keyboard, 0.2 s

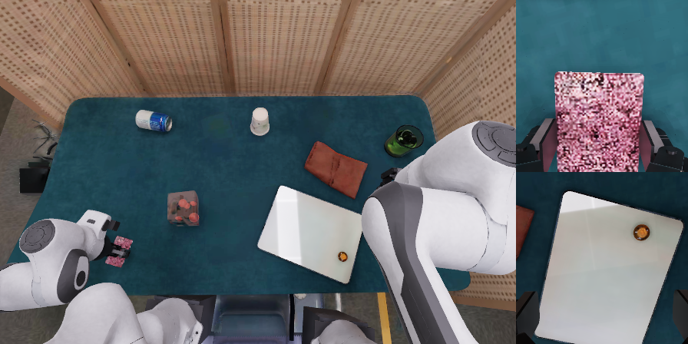R 266 605 136, -2 100 -2, -11 -2 -99, 85. L -457 888 80, 0 100 0, 97 0 -26, 53. Camera 904, -1 93 36, 100 1 0

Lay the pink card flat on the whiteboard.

L> r2 x10
